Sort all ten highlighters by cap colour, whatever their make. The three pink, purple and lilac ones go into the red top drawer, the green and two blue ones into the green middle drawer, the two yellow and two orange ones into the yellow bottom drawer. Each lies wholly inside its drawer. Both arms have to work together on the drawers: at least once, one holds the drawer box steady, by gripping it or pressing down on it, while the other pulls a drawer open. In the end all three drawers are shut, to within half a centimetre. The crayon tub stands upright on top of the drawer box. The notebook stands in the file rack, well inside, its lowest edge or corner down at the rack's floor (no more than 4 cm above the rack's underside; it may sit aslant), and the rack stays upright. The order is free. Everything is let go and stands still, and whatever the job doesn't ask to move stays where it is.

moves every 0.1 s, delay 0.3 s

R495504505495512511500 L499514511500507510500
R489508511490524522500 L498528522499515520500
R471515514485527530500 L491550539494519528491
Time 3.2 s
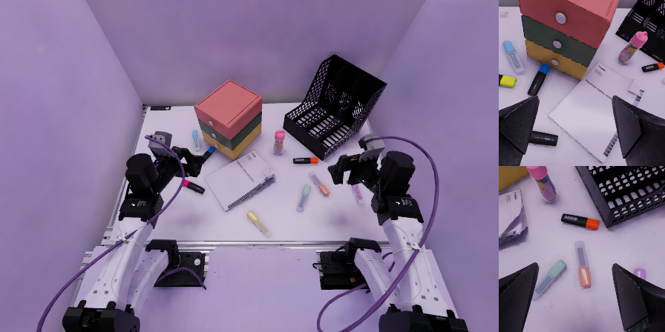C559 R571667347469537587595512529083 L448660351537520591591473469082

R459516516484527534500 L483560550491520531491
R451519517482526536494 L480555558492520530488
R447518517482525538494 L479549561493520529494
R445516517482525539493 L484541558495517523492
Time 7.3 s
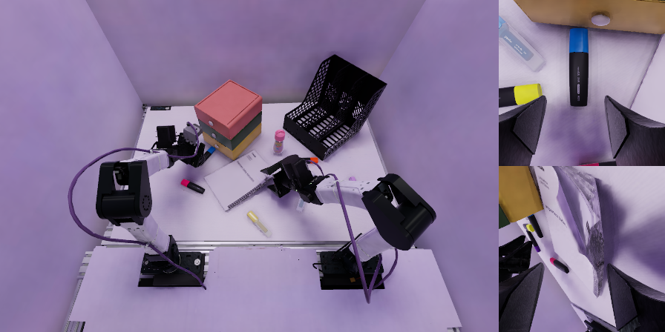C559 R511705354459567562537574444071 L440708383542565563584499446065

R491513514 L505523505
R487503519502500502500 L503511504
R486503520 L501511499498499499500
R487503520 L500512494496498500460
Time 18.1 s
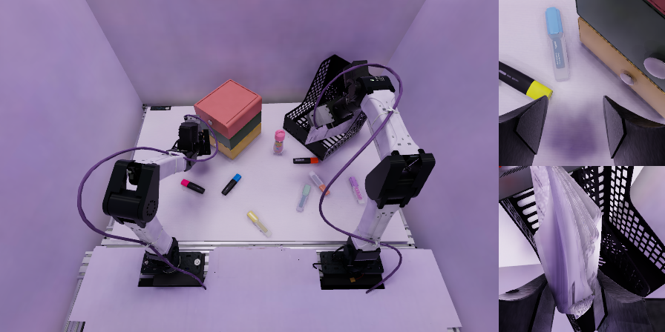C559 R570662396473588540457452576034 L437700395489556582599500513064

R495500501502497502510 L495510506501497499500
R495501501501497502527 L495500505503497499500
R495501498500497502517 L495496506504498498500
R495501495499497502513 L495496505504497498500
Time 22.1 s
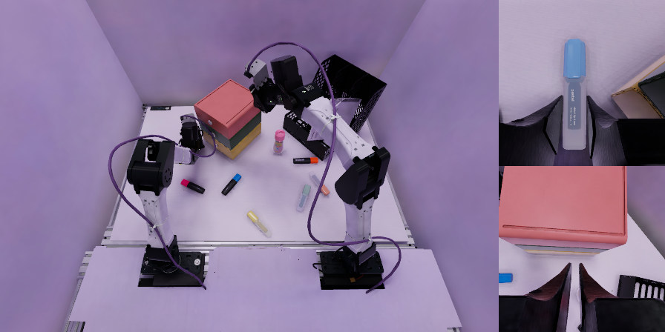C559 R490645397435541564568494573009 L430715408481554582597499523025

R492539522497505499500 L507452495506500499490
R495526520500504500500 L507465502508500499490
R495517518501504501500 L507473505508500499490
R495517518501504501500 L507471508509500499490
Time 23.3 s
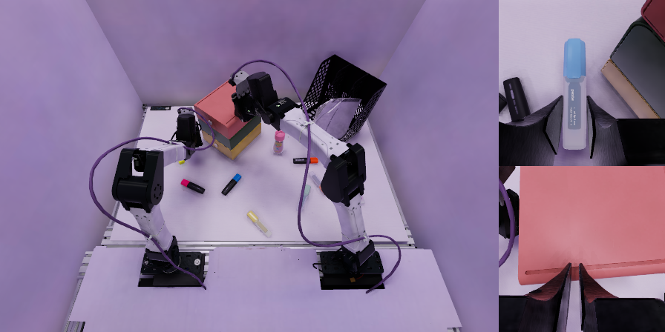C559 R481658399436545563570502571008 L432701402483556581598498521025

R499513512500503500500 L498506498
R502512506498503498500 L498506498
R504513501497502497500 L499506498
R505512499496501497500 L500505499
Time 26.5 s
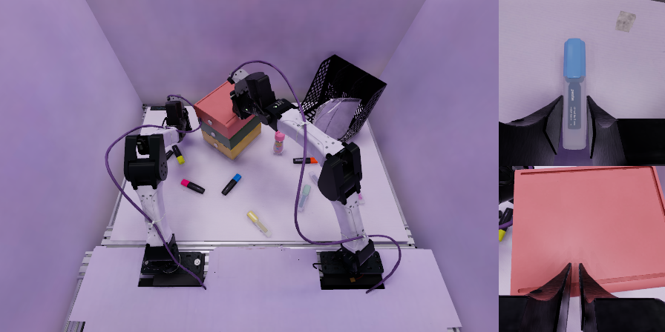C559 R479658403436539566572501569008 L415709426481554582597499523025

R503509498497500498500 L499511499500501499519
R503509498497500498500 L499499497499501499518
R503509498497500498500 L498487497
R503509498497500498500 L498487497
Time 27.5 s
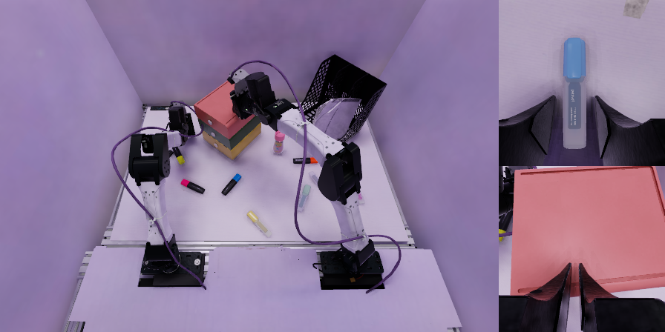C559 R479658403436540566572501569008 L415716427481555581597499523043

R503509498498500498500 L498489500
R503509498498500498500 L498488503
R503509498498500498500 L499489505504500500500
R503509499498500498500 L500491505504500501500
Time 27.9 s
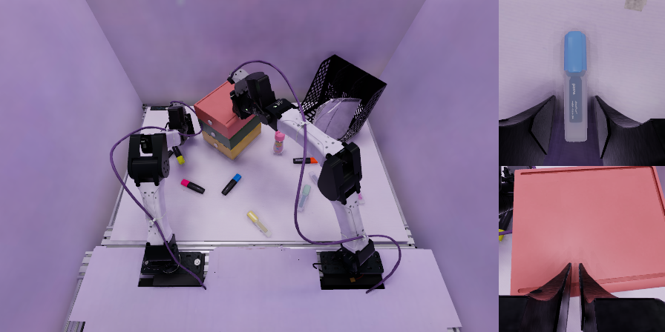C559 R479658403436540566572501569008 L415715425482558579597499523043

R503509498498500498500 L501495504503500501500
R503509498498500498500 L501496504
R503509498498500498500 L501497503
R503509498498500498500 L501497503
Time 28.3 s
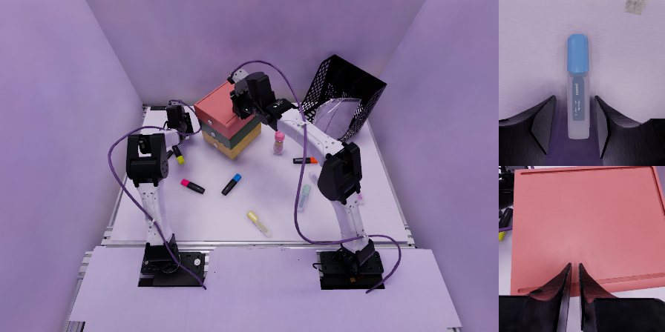C559 R479658403436540566572501569008 L415714425482557580597499522043

R503509498498500498500 L501499502
R503509498498500498500
R503509498497500498500
R503509498498500498500 L501502499
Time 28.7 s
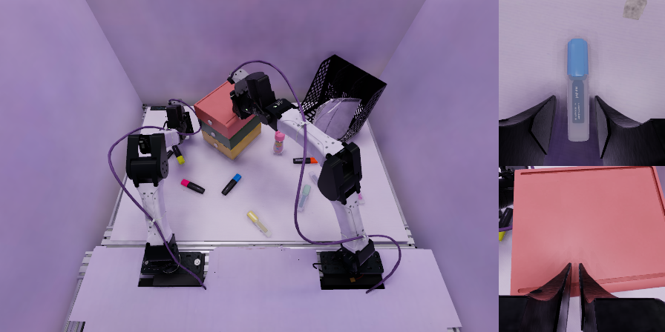C559 R479658403436540566572501569008 L415713426482555581597498522043

R503509498498500498500 L501502499
R503509498498500498500 L500503498
R503509498497500498500 L500502499
R503509498497500498500 L500502499
R503509498498500498500 L500502499
R503509498498500498500 L500502499
R503509498498500498500 L503488493500502500500
R503509498498500498500 L508473487500504499500
R503510498497500498500 L519458472504513499506
R503509498497500498500 L529447460509522498506
R503509498498500498500 L542452445510532498510
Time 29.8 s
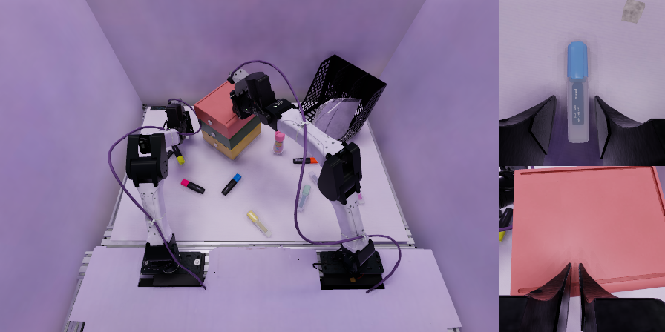C559 R479658403436540566572501569008 L415711425482555582598499522043

R503509498498500498500 L550458440512538497506
R503509498498500498500 L556464444511543496506
R503509498497500498500 L558466448510545495500
R503510498497500498500 L557462458512545495500
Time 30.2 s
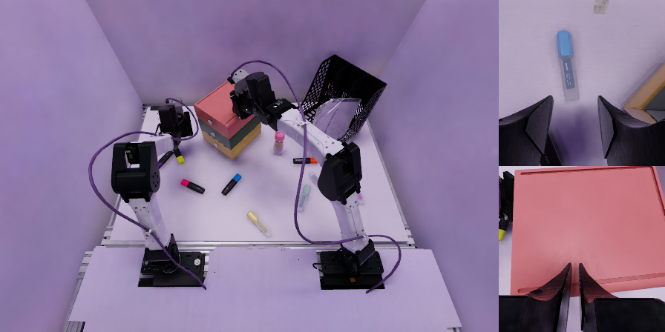C559 R479658403436540566572501569008 L426693407506547588600496496054

R503509498498500498500 L556460460513544495500
R503509498498500498500 L551462465512540496500
R503509498498500498500 L545464469510536496500
R503509498498500498500 L537478487505524497500
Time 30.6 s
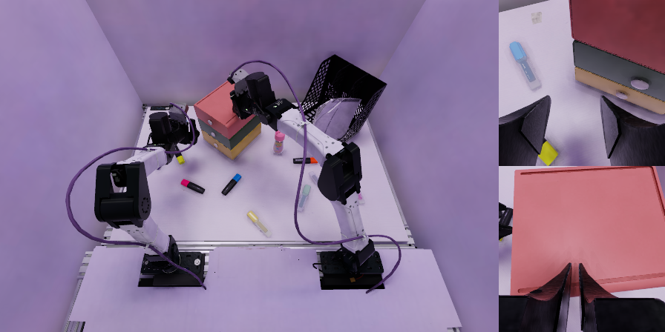C559 R479658403436540566572501569008 L439681396537537585592496461055

R503509498498500498500 L532491502501515498500
R503509498498500498500 L523500508498508499500
R503509498498500498500 L517507507496506499500
R503509498497500498500 L509515503494504499500
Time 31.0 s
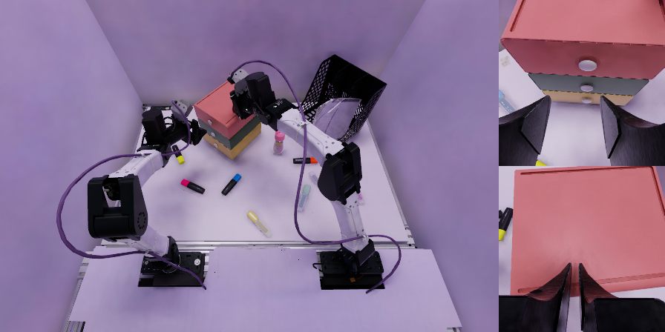C559 R479658403436540566572501569008 L449669392558525578580500440055

R503510498497500498500 L504517502494503499500
R503509498498500498500 L504516502494503499500
R503509498498500498500 L504515502494503499500
R503509498497500498500 L504513501495502499500
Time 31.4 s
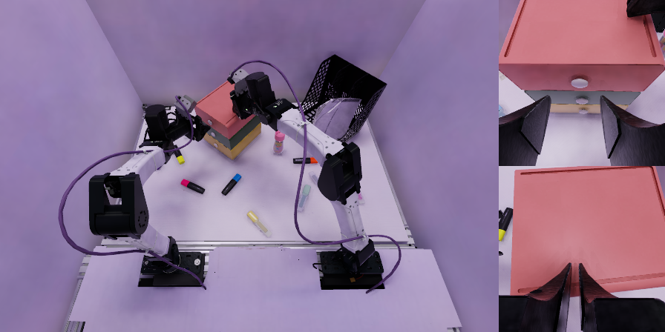C559 R479658403436540566572501569008 L452667393560524576578501438055

R503509498498500498500 L503509499496502499500
R503509498498500498500 L503503498
R503509498498500498500 L502499499
R503509498498500498500 L501499500
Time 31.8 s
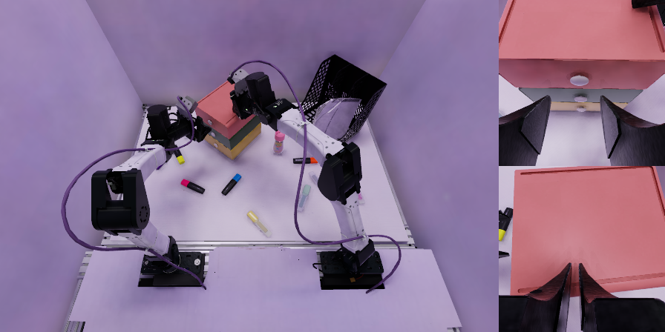C559 R479658403436540566572501569008 L453671394561528574578498437055

R503509498497500498500
R503509498498500498500
R503509498498500498500
R503511498498500498500 L504499506
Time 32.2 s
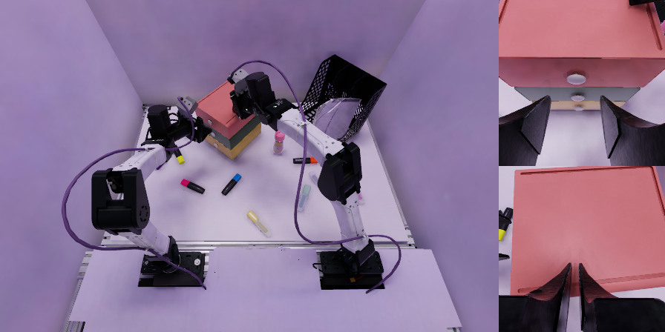C559 R479658403436540566572501569008 L453671393562528573577497436055

R503514498498500498500 L509498511
R503514498497500498500 L512498516
R503514498497500498500 L513499517
R503513498497500498500 L507500513
R503513498497500498500 L501500508499496500500
R502513497497500498500 L501500505499497500460
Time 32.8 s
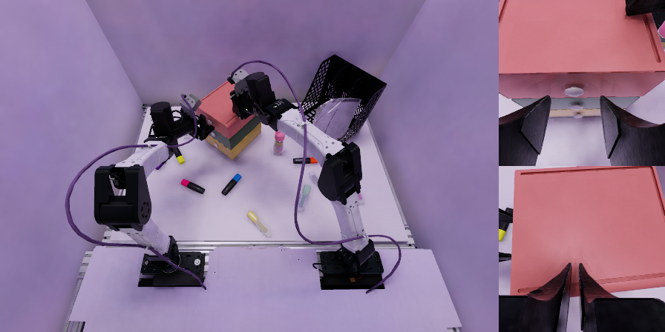C559 R479658403436539566572501569008 L457670397564527572575498434055

R502513497497499498500 L502499504500498500460
R502514497497499498500 L501499504500498500460
R501513496497499498500 L501498504500498499480
R501513496497499498500 L501498504500498499480
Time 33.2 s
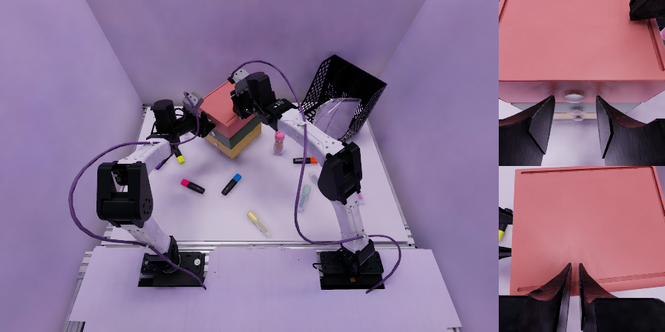C559 R480658404437539567573500568008 L457671398563528572576498435021

R501513496497499498500 L501498504500498499480
R500513496497499498500 L496496496
R500513495497498498500 L491493488
R500513495497498498500 L483497475
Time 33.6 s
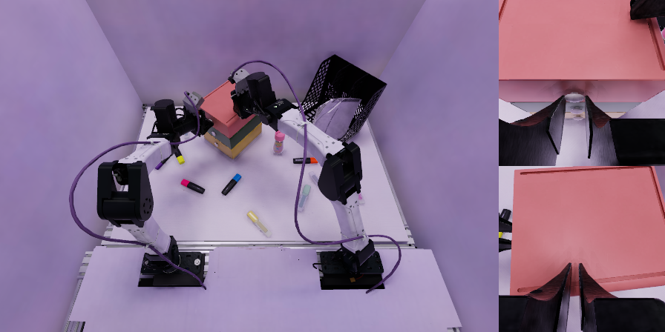C559 R480658404437539568573500568008 L457671398563529572576497435021

R499513494497498498500 L474502463
R499513494497498498500 L468505452
R499513495497498498500 L466508448
R499513494497498498500 L467510450
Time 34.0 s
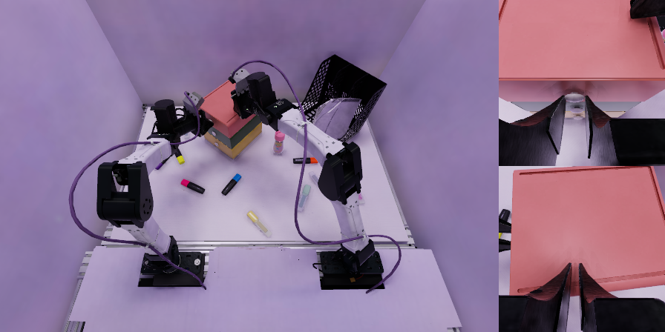C559 R480658404438539568574500568008 L454671394562528574577498436021

R499513494497498498500 L469512451
R499513494497498498500 L471512454
R499513495496498498500 L473511455499503501490
R499513495496498498500 L475510458498503501490
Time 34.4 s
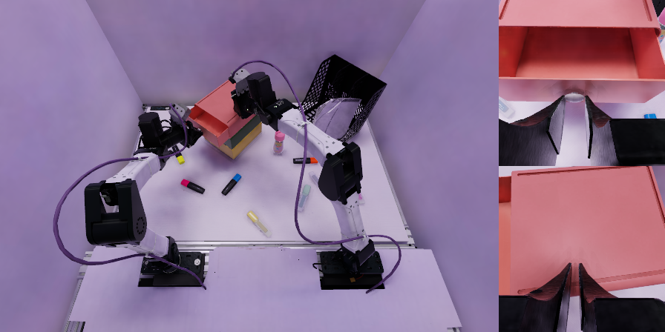C559 R480658404438539568574500568008 L446671384561526575578497438021

R499513495496498498500 L476509460498503501490
R499513494496498498500 L477502466498503501490
R499513494497498498500 L476496470499503501490
R499513494496498498500 L483496477
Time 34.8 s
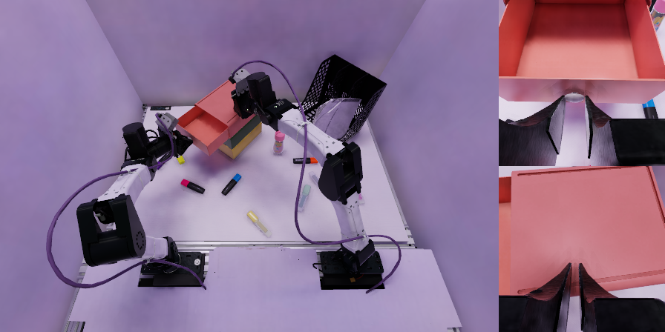C559 R480658404438539568574500568008 L438671374561526575578497437021

R499513494496498498500 L489496483
R501497492498498499500 L495496489
R502481490500498501500 L496496491
R504466487502498502500 L496496491
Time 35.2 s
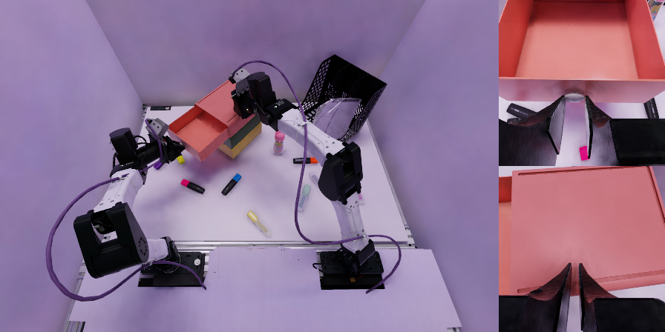C559 R480658404438539568574500568008 L433671369561527574577497437021

R506450485504498503500 L496496491
R505451486504498504500 L498496492
R502452488506498505500 L500496495
R499452491508497506500 L501496497
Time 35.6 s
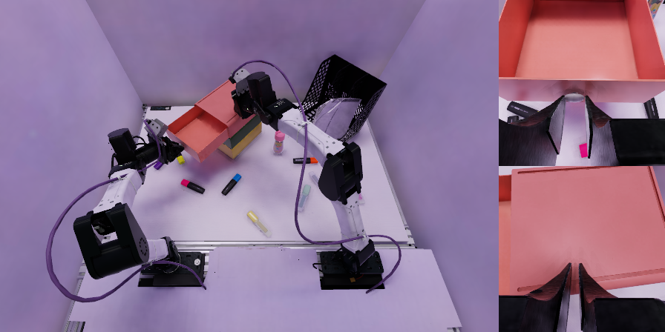C559 R481658403439541567574500567008 L433671368562528574577497437021

R496451493509497507500 L502496498
R495451494509497508500 L502496499
R495451494509497508500 L503496500
R494452495510497508500 L503496500
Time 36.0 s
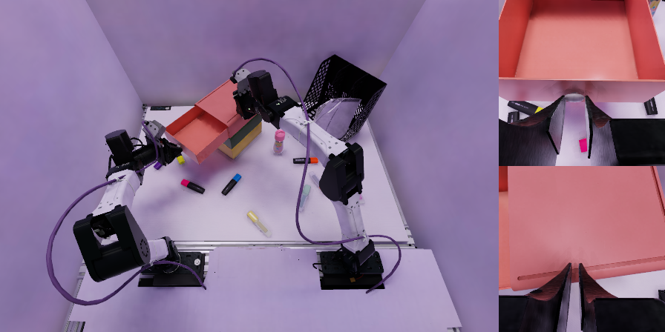C559 R483658402440545566574500567008 L432671367561528574577497437021

R494454496510497508500 L502496500
R492454499510497508500 L502497500
R490456502511497509500 L502497500
R490463503510497508500 L502497500
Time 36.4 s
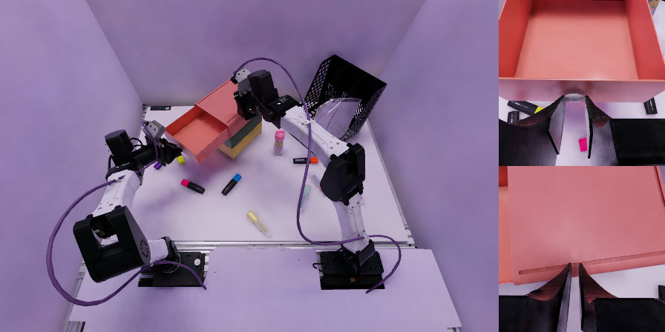C559 R485658400441548565574501567008 L432671367561529574577497437021

R491474504508498507500 L502497500
R492482505507499505500 L502498501
R493489506506499504500 L502498501
R494494505504500503500 L501499500
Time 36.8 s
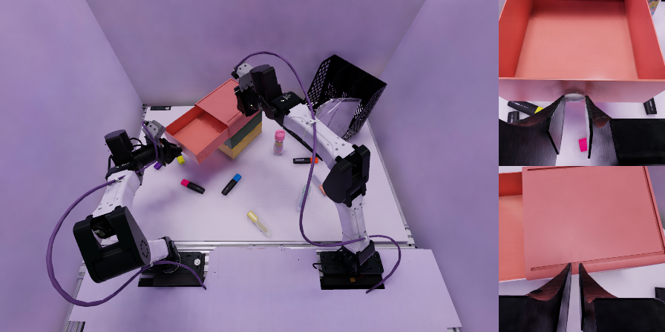C559 R484650399438542566573501568008 L432670367562528574577497437021

R497497504
R498502502
R500505501
R501507500
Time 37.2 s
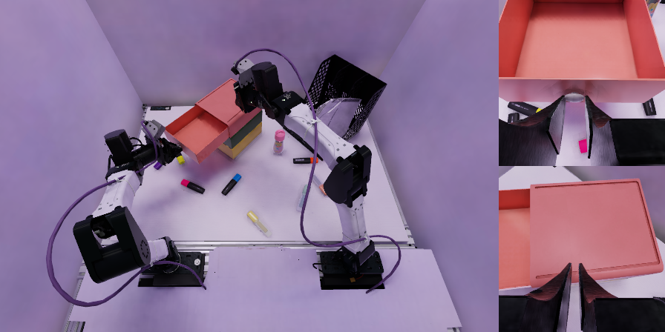C559 R483646401436535568573500569008 L432670367562527574577497436021

R501507500
R501507500
R501507500
R501507500
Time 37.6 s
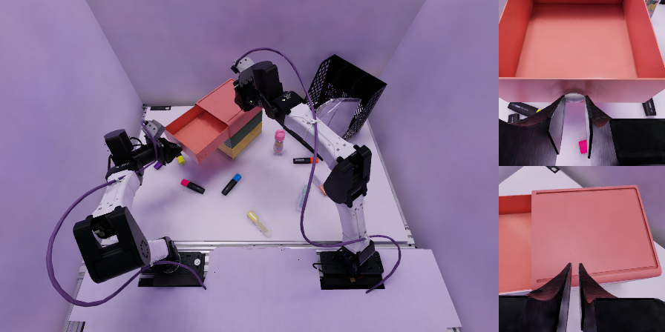C559 R482645401435534568573500569008 L432669367562527573577497436021

R501507500
R501507500
R515508496500503498500 L500501500501501502524
R530508491503506499500 L500500501503502504524
R551516479502509497511 L485496498502500510525
R566506473504511497511 L467497497498495516505
R575498473506512498516 L439520497482487521512
R578499474506513498509 L421546495468482525510
R576510473504512498514 L418575495455478521514
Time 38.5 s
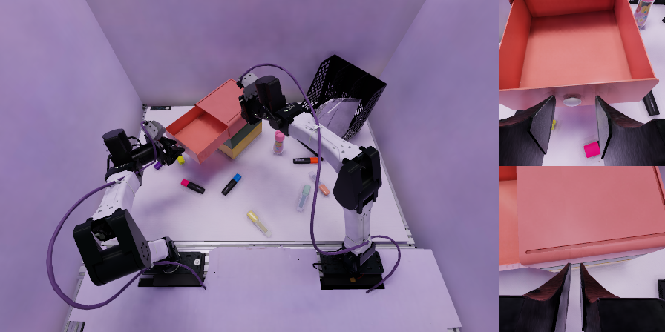C559 R493659392441545567575500566018 L431665367564524573573509432046

R574521471501511497508 L423597491446477516507
R572526470499510496513 L435600499450479511507
R571526470499509497508 L443589511458482510500
R569525469500508497514 L455578520469486508500
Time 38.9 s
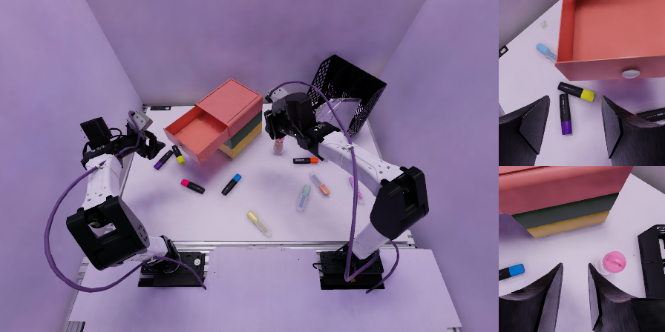C559 R518663380451546574583498556033 L410670372547547574580514441062

R568526467500506498509 L465570524476489507500
R565526466500504499514 L482561510480492504500
R562527466500503500508 L495553501483495502500
R560527467500502500511 L500538493485495502500
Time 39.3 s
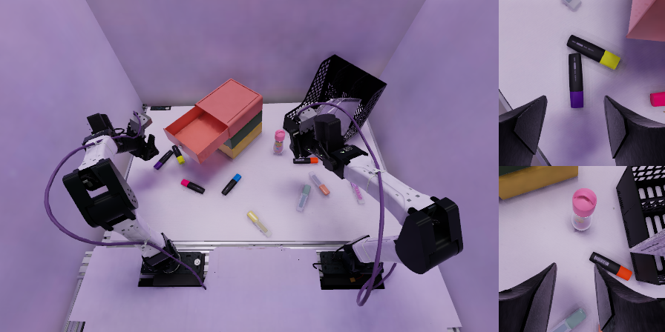C559 R542673369462551577589496546048 L396691380537567564585503447064

R558528466501500501506 L498529491487495502500
R558528466502499500508 L497526488486494501500
R557529465502498500500 L496527486486494501500
R558529466502499500500 L497527486486494501500
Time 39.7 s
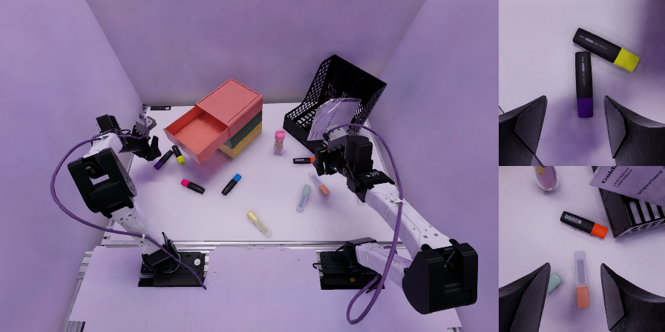C559 R564682358470551580593496537060 L396697384537569562584503446064

R560531466502500500500 L497527486485494501500
R561533470501504500500 L497525486486494501500
R559533475501508500500 L498518487489495501500
R530537485497504503500 L497508491493496502500
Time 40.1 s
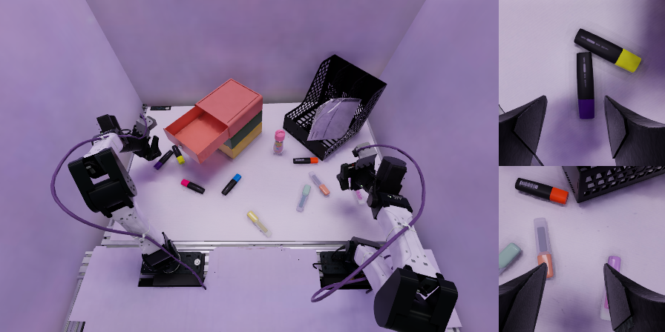C559 R589689348481548585597494525064 L395699383536571561585502447064

R507540494495501506500 L497501494496498502500
R494527500497498505500 L498499497
R493514503499497503500 L500498499
R497502504 L500496502
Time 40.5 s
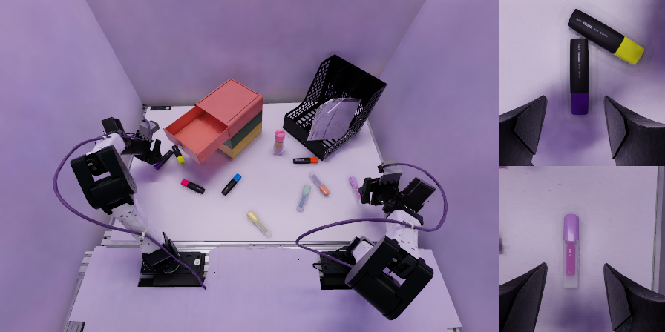C559 R605701341491552585599497512064 L395705380534577554587497451064

R497500504 L500496503
R496502502 L500495504
R496502501500498503500 L499496503
R496503500500499503500 L499496503
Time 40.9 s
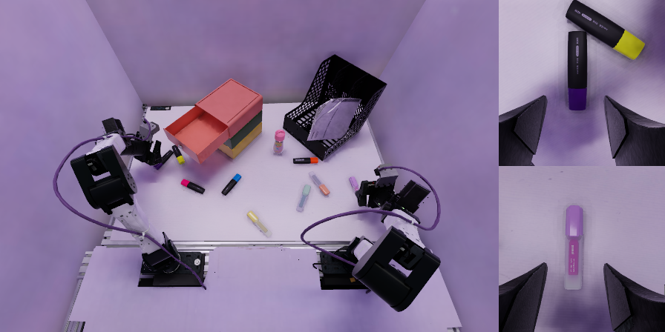C559 R604704341490553584599498513064 L395705379533578553587496451064

R496503500500499503500 L500497503
R497501500 L500497502
R497501500 L500497502
R497501499 L500498502
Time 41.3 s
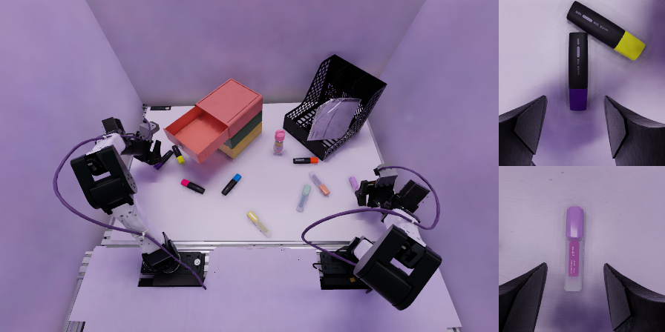C559 R604705341489553584599499514064 L395705379533578553587496451064

R498501499 L500498501
L500498501
L500498501
hold
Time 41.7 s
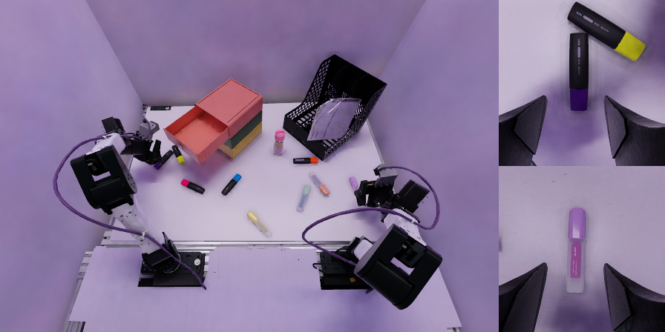C559 R603705341487552584599500515064 L395705380533578553587497451064

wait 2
R507503510503502497500 L501510506503500500500
R513507521507504494500 L501522510504500501500
R510518522506504495500 L504535511503500501500
R508524520504504496500 L508550506
R507520515502504496500 L510554501496500497500
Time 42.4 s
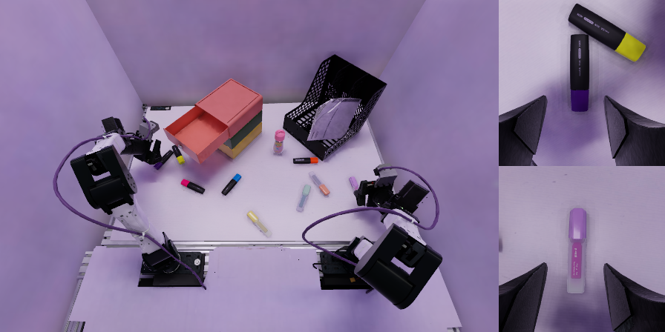C559 R603706343487551585599500515064 L394704382532576556587500451064

R506516512501503496500 L509550498495499497500
R506509508501503497500 L506535496495498497500
R503510500498503499500 L505524494496498497500
R502510496496503500460 L505519493496498497500
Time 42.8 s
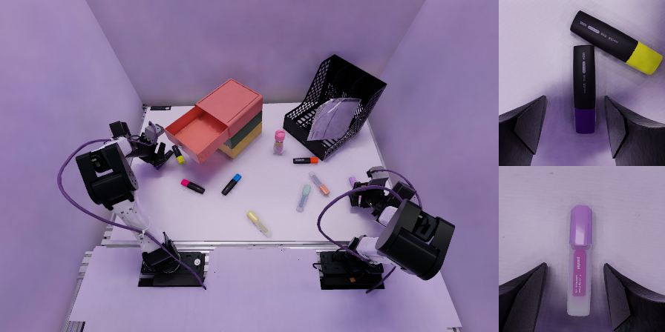C559 R602715347487551585599501515064 L396714384533576556586501448064

R501510494495503500460 L505519492495498497500
R501510494495502500460 L505519490495498497500
R501510494495502500474 L506520490495497497500
R501511494495502500476 L506520490495498497460
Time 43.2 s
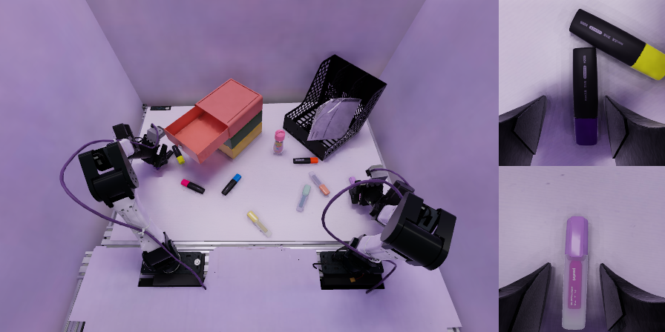C559 R602715348487549586599500515026 L396716385533575557586502448064

R501511494495502500476 L505519491495498497460
R501493489495502500476 L503517492495498498460
R502475484495502500490 L499516492495498500473
R503458480495502500490 L499516491495498501474
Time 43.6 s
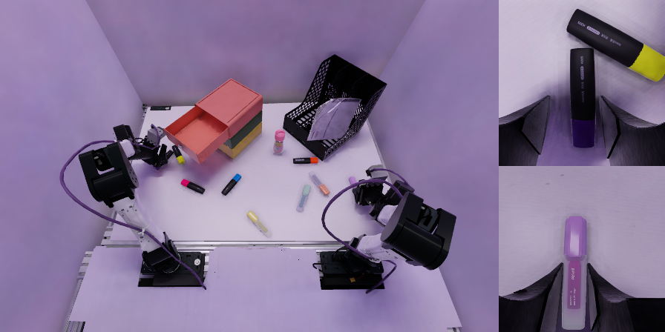C559 R602715348487548587599500515025 L397716385535574557586499449028

R505444483 L499517491495499501474
R505459488 L498504489495499501490
R498482489496499503490 L497491487494499501490
R494500491495498505490 L496475484494499501490
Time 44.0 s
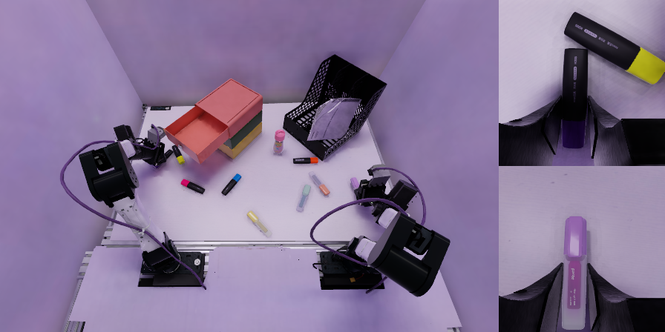C559 R603705345491550586599497512025 L397716385535574558586499449027

R496501495497498504490 L494458482494499501490
R500495500 L493446482496499501490
R503491502 L491435489
R504489504503498498490 L488442495504500504490
